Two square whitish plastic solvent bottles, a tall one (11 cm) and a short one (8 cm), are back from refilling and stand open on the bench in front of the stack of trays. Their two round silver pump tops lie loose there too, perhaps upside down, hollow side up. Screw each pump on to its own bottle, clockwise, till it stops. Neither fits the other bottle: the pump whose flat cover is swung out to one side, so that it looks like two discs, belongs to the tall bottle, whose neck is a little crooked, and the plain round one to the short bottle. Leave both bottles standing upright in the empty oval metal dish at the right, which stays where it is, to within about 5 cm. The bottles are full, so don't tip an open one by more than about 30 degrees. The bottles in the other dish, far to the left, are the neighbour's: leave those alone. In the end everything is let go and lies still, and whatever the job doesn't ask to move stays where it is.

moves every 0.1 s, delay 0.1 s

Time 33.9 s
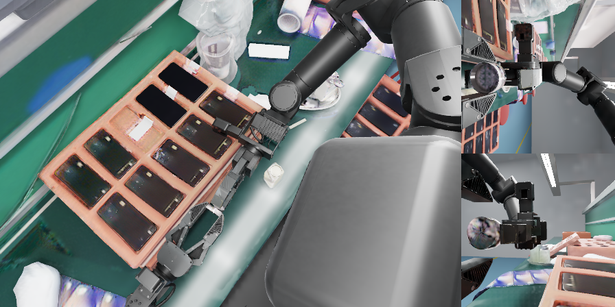C570 R488662271446503416501600502074e577599358 L489663274562500579579500438042e456618156

hold
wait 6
R500499500501500500460
R500500500500500500460
R501498500499500500464
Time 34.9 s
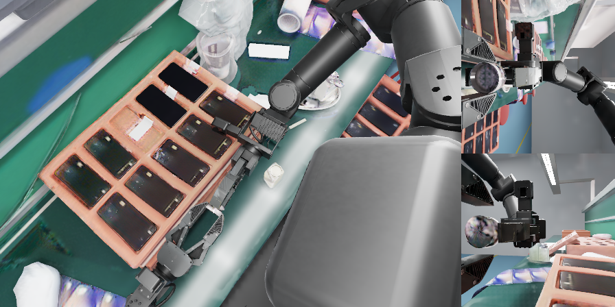C570 R488662271446503416501600503046e577599358 L489663274562500579579500438042e456618156

R501499499500500500482
R501500499500500500487
R501500499500500500487
R501500499500500500487
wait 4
L500500500500500500540
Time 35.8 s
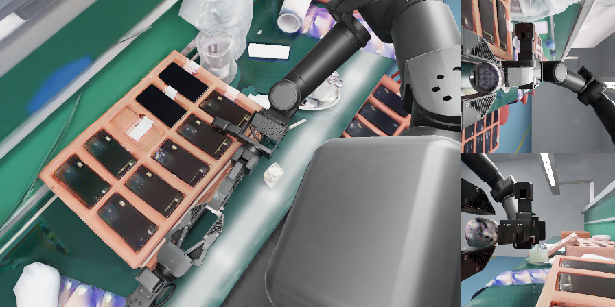C570 R488662271446503416501600503042e577599358 L489663274562500579579500438042e456618156

R501500500 L500500500500500500540
R508502510507496499490 L493500490500500500536
R516504520513493499490 L486500481500500500518
R516504528522490501490 L492511486496500503507
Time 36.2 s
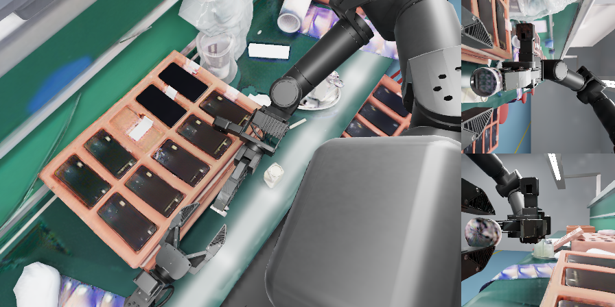C570 R493664274451512414503599512042e579596358 L487662270562499578578500438083e456617155

R518506528529486501490 L505519495494502504500
R517503529531485501490 L520521511494503505500
R517503528532485501490 L529523524494503505500
R517503527532484502490 L535520528494504505500
